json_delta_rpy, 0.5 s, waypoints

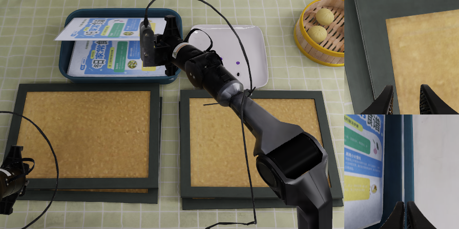R 531 45 170, 71 49 -50, 57 1 82, 1. L 189 347 92, 35 10 -93, 93 -11 34, 21. Camera 3 -7 866, 41 1 -91, 2 -100 0

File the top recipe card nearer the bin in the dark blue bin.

{"right": {"position": {"x": -0.4, "y": -0.5, "z": -36.9}, "rotation": {"roll": -0.5, "pitch": 2.0, "yaw": -0.1}, "grip": 0.00}}
